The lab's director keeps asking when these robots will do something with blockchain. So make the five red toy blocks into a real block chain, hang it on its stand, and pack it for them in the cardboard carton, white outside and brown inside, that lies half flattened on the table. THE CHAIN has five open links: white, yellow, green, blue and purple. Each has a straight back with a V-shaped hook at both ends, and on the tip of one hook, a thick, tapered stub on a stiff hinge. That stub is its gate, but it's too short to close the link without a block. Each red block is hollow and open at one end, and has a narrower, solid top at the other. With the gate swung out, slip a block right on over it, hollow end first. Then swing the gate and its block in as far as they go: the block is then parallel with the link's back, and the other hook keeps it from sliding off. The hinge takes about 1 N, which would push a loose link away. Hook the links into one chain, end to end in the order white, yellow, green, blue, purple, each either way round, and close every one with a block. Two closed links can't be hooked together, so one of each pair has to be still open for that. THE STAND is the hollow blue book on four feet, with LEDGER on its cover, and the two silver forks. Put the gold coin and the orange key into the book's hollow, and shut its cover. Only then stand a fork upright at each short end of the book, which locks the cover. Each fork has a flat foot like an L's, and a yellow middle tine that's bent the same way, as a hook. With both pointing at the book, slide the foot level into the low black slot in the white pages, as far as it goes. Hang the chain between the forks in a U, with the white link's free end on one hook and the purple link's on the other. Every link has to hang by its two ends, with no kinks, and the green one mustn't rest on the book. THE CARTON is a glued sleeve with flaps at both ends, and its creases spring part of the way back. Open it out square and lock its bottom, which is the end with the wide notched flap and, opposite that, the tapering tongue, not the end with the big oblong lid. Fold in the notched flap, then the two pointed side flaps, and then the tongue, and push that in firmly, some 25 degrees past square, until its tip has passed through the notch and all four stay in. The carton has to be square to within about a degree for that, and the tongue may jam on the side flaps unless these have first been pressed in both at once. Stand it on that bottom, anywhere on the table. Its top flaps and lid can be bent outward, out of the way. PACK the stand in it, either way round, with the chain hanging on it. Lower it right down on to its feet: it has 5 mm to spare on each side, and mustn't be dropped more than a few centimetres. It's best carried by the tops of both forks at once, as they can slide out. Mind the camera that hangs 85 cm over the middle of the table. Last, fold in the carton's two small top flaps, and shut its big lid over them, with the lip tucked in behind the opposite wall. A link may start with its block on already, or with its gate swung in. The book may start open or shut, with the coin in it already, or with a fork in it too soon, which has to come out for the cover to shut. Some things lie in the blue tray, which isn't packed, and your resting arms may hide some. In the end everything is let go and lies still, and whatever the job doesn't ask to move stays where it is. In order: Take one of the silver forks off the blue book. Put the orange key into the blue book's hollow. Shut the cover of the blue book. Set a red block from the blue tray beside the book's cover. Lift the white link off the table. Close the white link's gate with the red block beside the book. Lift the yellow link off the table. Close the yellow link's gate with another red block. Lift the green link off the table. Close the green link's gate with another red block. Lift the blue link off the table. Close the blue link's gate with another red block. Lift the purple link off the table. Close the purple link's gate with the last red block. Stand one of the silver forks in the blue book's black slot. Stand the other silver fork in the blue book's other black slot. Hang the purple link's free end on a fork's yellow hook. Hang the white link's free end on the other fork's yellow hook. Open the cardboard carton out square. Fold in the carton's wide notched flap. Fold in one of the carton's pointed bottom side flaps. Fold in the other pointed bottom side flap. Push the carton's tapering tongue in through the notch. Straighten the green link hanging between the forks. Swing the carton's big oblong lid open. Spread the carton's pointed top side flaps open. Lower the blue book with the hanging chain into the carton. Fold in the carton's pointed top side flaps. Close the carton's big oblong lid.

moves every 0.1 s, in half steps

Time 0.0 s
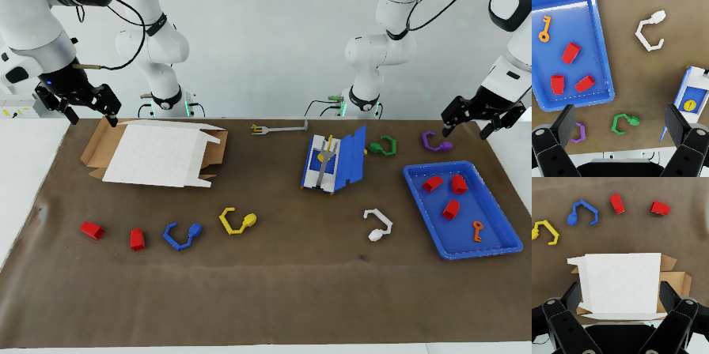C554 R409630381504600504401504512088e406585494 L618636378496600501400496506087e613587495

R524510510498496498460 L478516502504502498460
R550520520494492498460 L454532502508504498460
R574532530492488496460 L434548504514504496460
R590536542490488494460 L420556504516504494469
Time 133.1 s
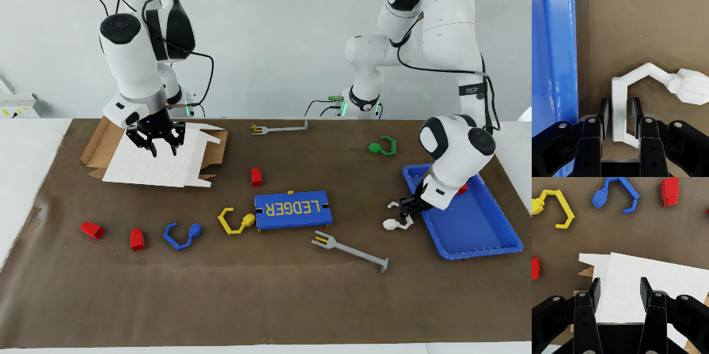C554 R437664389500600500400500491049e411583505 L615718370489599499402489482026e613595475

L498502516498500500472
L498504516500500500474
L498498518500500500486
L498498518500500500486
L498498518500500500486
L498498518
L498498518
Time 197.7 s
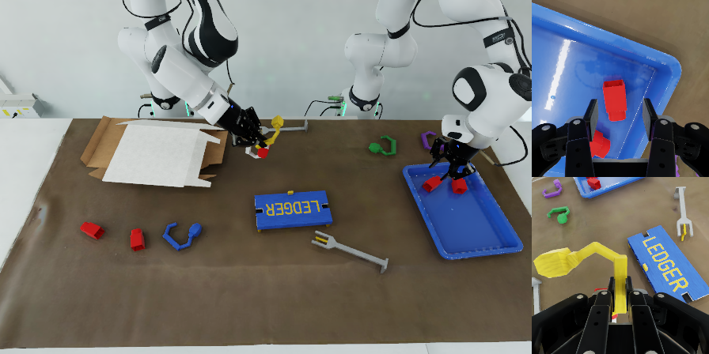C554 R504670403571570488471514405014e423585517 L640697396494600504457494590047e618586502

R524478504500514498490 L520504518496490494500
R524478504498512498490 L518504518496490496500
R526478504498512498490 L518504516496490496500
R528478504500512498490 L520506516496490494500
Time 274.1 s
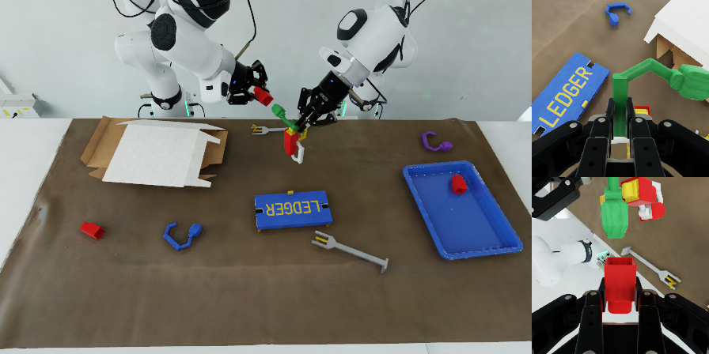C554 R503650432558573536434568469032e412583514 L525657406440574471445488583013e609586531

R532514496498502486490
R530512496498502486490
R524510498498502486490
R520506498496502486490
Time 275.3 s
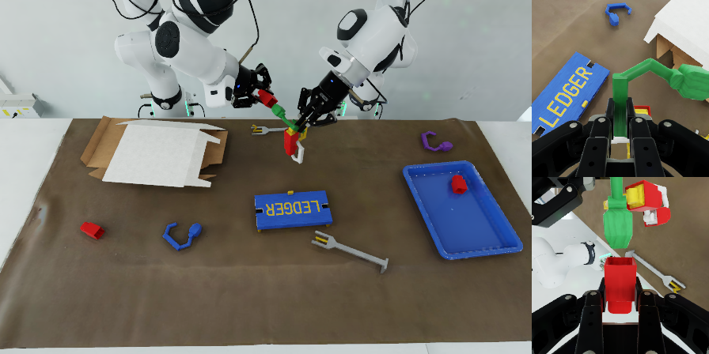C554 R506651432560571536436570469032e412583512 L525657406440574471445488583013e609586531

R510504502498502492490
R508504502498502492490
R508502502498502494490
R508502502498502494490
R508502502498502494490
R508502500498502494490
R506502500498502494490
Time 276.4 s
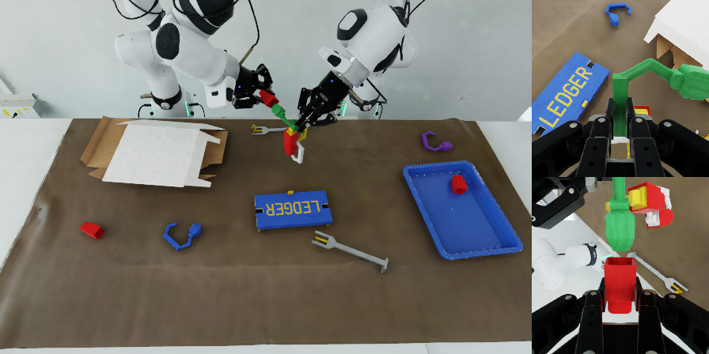C554 R507652432561570536437571469032e412583512 L525657406440574471445488583013e609586531

hold
hold
hold
hold
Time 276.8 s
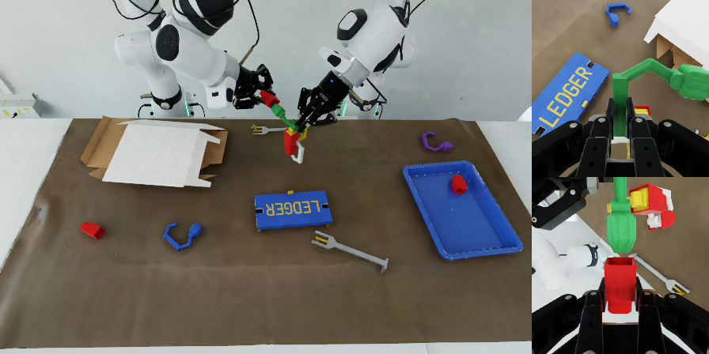C554 R508652431563569535438572469032e412583512 L525657406440574471445488583013e609586531

hold
R496498502
R496496502
R494496502
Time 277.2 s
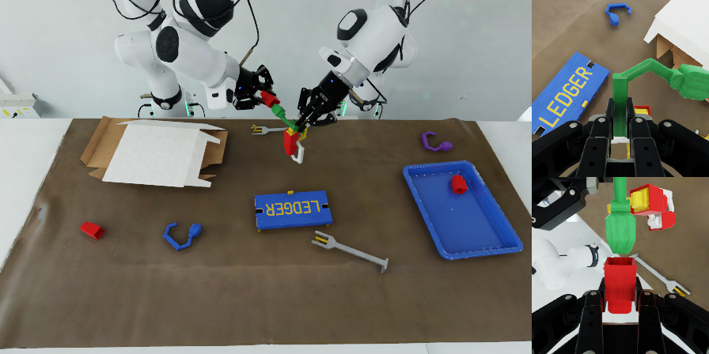C554 R508652432563569535438572469032e412583513 L525657406440574471445488583013e609586531

R494496502
R496498502
hold
hold
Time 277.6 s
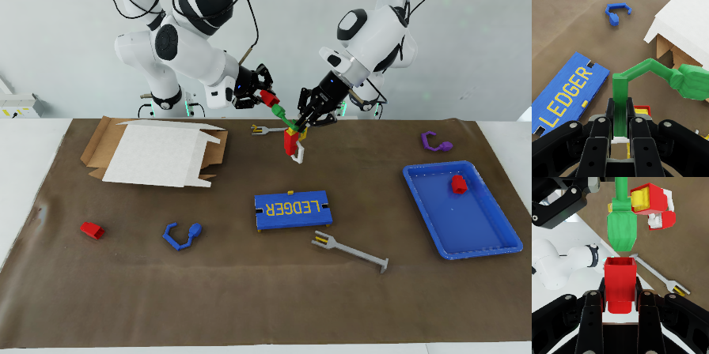C554 R508652432563569535438572469032e412583513 L525657406440574471445488583013e609586531

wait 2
R500500492498500502490
R502502486496502504490
R502502484
R504502484
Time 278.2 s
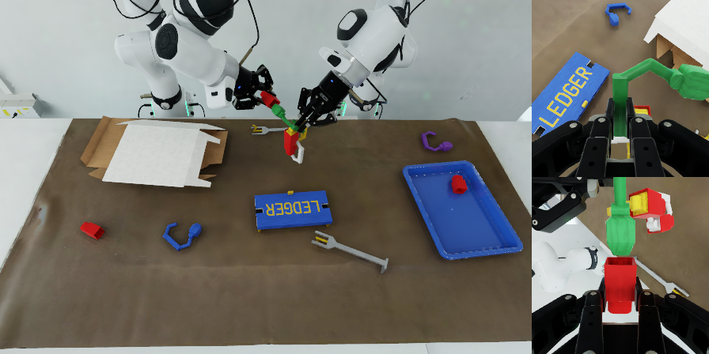C554 R508652431564570533438572468032e412583514 L525657406440574471445488583013e609586531

R504500482
R504500482
R506500478
R510500474
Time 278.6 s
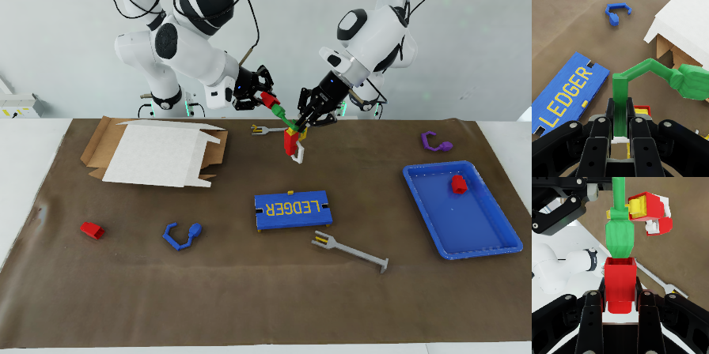C554 R508652430564570532438571468032e412583513 L525657406440574471445488583013e609586531

R510500476
R510502478
R508502480502496504490
R508504480502496504490
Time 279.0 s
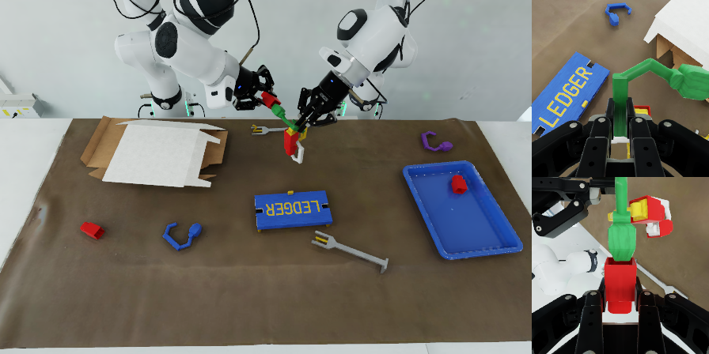C554 R509651429564570532438571468032e413583513 L525657406440574471445488583013e609586531

R506504482502496506490
R504506486502498506490
R502506488502498506490
R500504488502498506490
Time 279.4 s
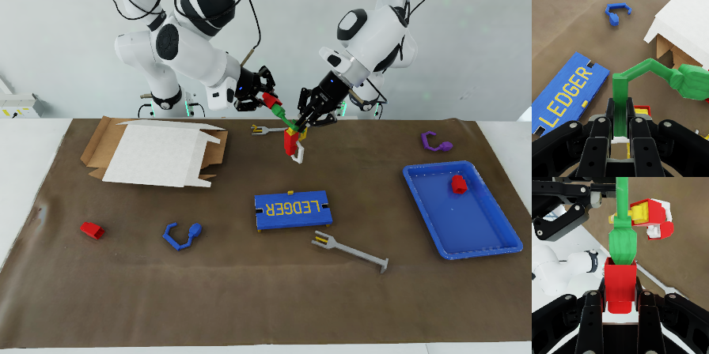C554 R509651428564570532438572468032e413583512 L525657406440574471445488583013e609586531

R500504488502498506490
R500504488502498506490
R500504488502498506490
R500504488502498506490
R500504490502498506490
R502504494
hold
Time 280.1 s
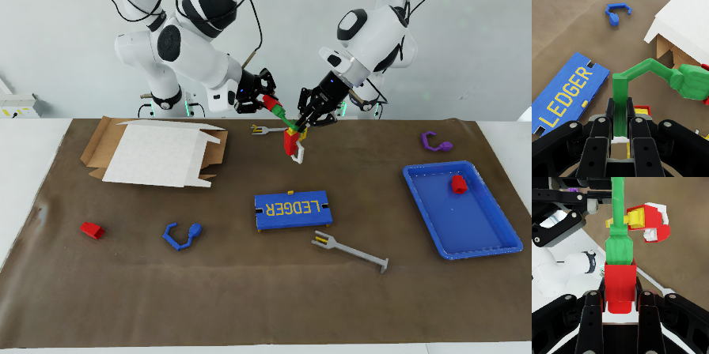C554 R510652426563571532437571468032e413583510 L525657406440574471445488583013e609586531

R500500504
R498500506
R496500506
R496500506
R496500506
R496500506
R498498506
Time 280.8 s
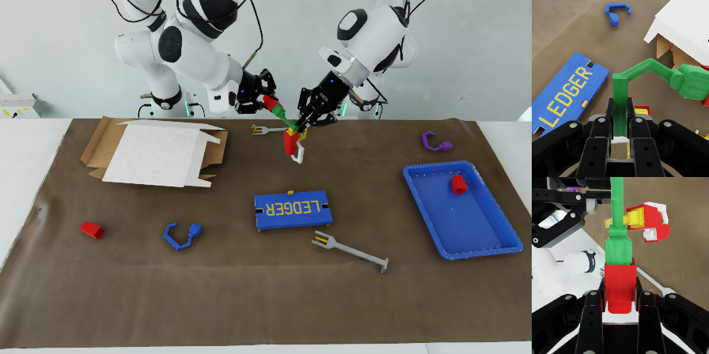C554 R510652426562571533437570468032e413583509 L525657406440574471445488583013e609586531

R498498504
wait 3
R502498498
R504498492
R506500488
R510500484
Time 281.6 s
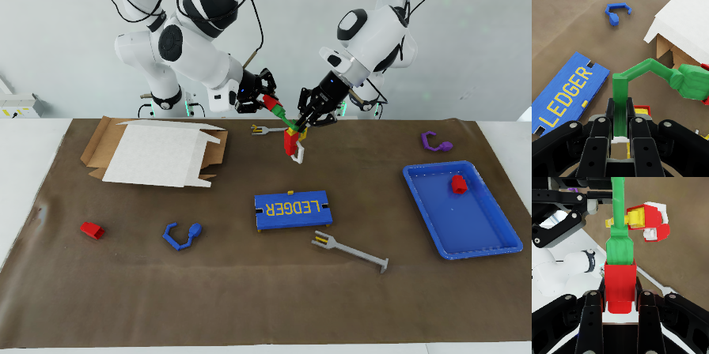C554 R510652426562571533436570468032e414583509 L525657406440574471445488583013e609586531

R512502478
R516502472
R516500470
R516500468
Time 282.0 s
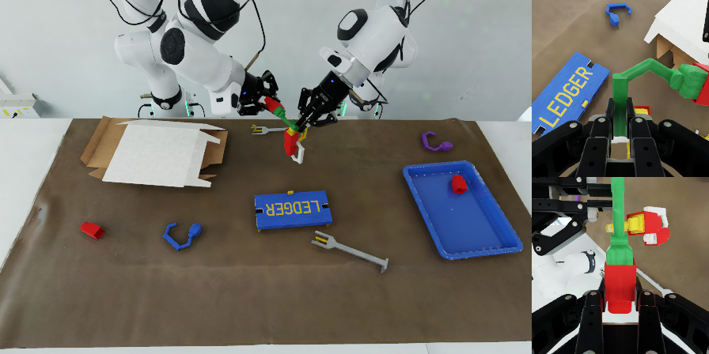C554 R511652424562571533436570468032e414584506 L525657406440574471445488583013e609586531

R514500472
R514502474
R514502474
R514502476
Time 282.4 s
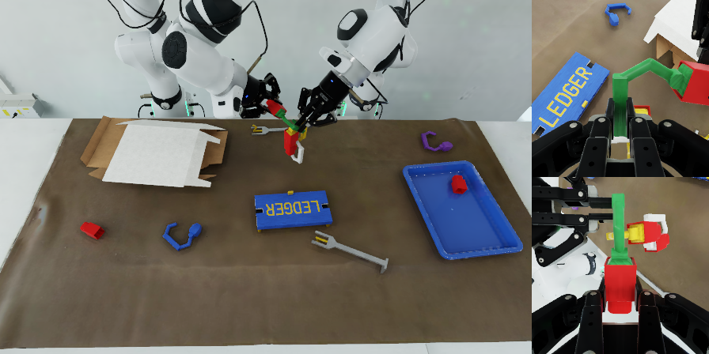C554 R512652421562571534437570468032e415584503 L525657406440574471445488583013e609586531

R512502480
R510502486
R508502488
R506502490
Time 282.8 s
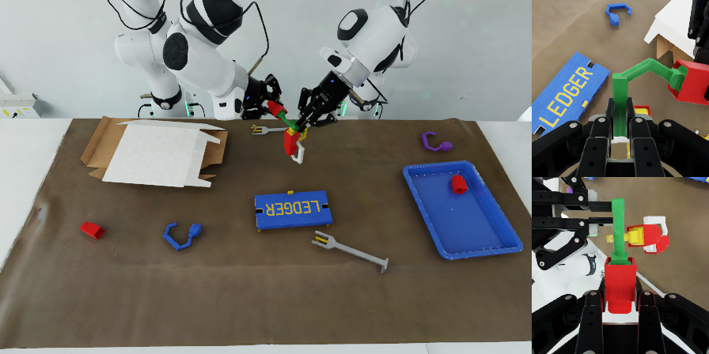C554 R513652420562571534437570468032e415584502 L526657406440574471445488583013e609586531

R506502490
R506502490
R506502490
R508502490
R508502490
R508504490494506496490 L500502504506494502490
R508504492490512494490 L500504508512488506490
R510506494484518490490 L500508514520478510490
R510508498478524488490 L498510522526472514490
R508508504474530484490 L494510530530468516490
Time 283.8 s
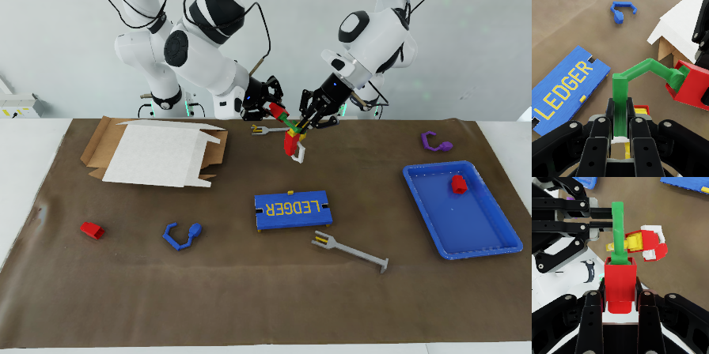C554 R514653419563572529436569468032e415584503 L527659406440574471440481577013e609586531

R506506508470532480490 L490506536532464518490
R504502510470534480490 L488504542534464518490
R502500514470532480490 L488502546534462518490
R502500516470532480490 L488500550534462518490
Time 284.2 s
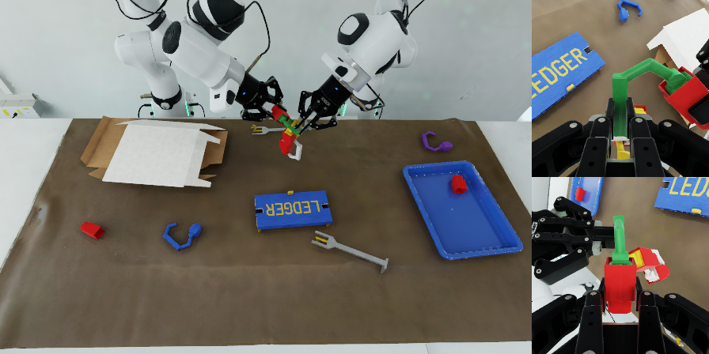C554 R516655417571570508435570469032e413583514 L526661408438573472429463560013e609586532

R504498518470530480490 L490498552534462518490
R506498518470530480490 L488498552532462518490
R504498518472526482490 L488496550530464518490
R502496518478520486490 L490494544524474514490
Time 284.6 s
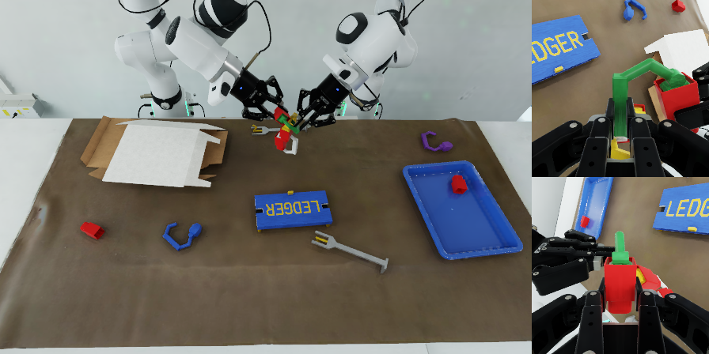C554 R517656417576564489436570469032e412583523 L525662411436572472424449540013e609587535

R500494518480518486490 L488492542522474512490
R502494514480518486490 L488492540522474512490
R500494516482516488490 L488492538520478510490
R500494516482516490490 L488492538518478510490
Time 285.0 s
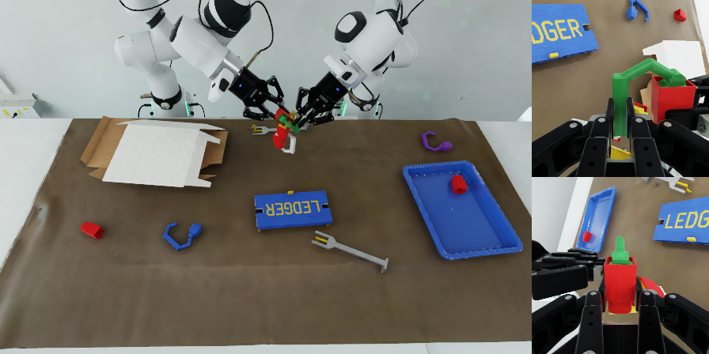C554 R518656416577559477437571469032e411584526 L524662413436571472423442527013e609588537

R498494516484516490490 L488492538518478510490
R498492518486512490490 L488490536514482508490
R496492518490506492490 L488490534510488506490
R494492518494504494490 L486488530506492504490
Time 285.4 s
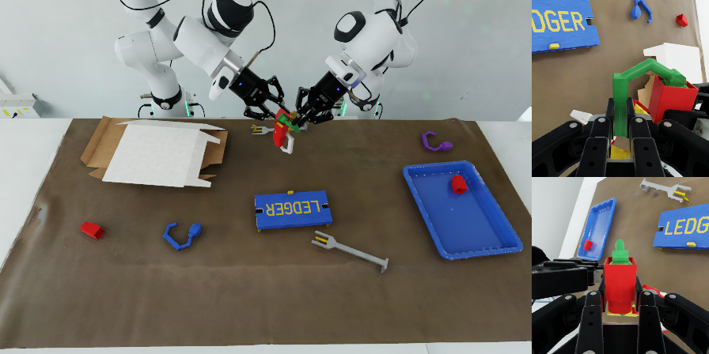C554 R518656417578556471437571469032e411584527 L525663415436571472423439520013e609588538

R494490516494502496490 L486486528506494504490
R494490514494502496490 L486486526506494504490
R494490514494502496490 L486486526506494504490
R494490514494502496490 L486486526506494504490
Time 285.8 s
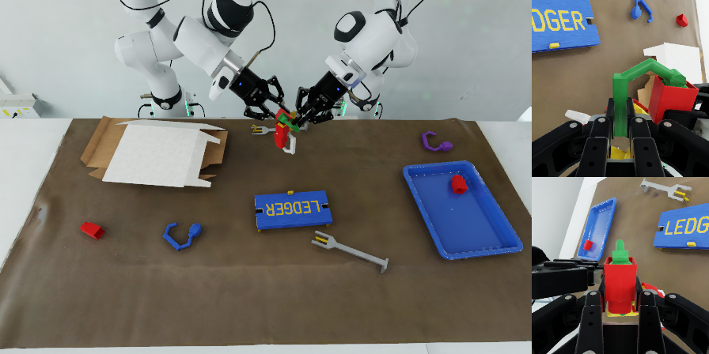C554 R518656417578556471437571469032e411584527 L525663415436571472423439519013e609588538

R494490514494502496490 L486486526506494504490
R494490514494502496490 L486486526506494504490
R494490514494502496490 L486486526506494504490
R494490514494502496490 L486486526506494504490
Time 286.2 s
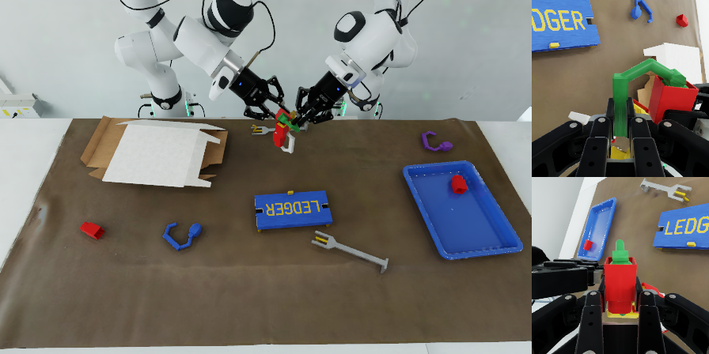C554 R518656417578556471437571469032e411584527 L525663415436571472423439519013e609588538

R494490514494502496490 L486486526504494504490
R494490514494502496490 L486486526504494504490
R494490514494502496490 L486486526504494504490
R494490514494502496490 L486486526504494504490
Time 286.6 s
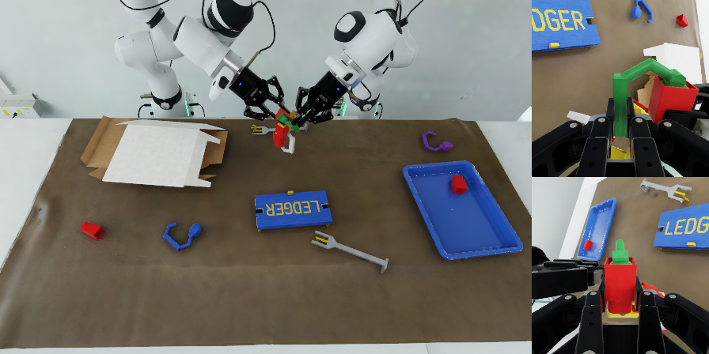C554 R518656417578556471437571469032e411584527 L525663415436571472423439519013e609588538

R494490514494502496490 L486486526504494504490
R494490514494502496490 L486486526504494504490
R494490514494502496490 L486486526504494504490
R494490514494502496490 L486486526504494504490
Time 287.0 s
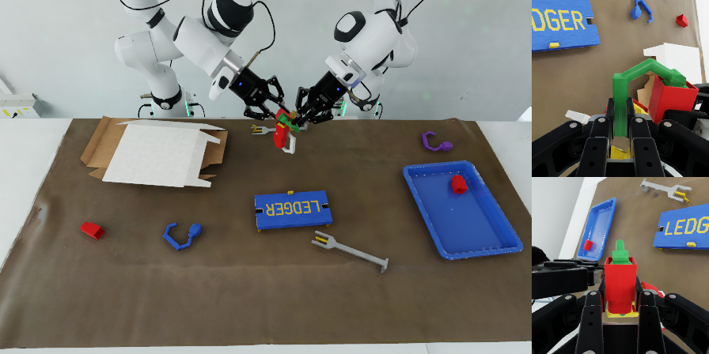C554 R518656417578556471437571469032e411584527 L525663415436571472423439519013e609588538

R494490514494502496490 L486486526504494504490
R494490514494502496490 L486486526504494504490
R494490514494502496490 L486486526504494504490
R494490514494502496490 L486486526504494504490
